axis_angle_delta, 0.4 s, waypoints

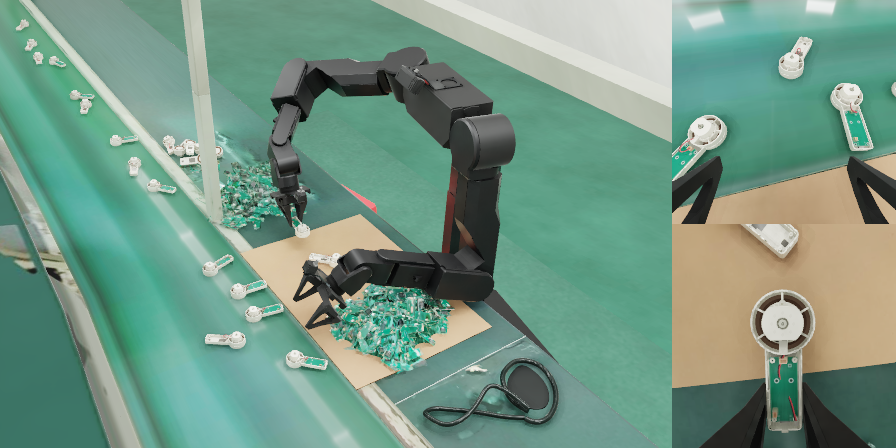R 351 -165 50, -4 34 -94, 100 8 -1, 26. L 449 226 66, 80 -2 -60, -2 -100 1, 99. Camera 823 1487 1213, -28 -78 -56, -94 34 0

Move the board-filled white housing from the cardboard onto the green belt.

right position: -0.1 0.3 0.5; rotation: 0.60 -0.38 0.70 0.8; gripper: 2.0
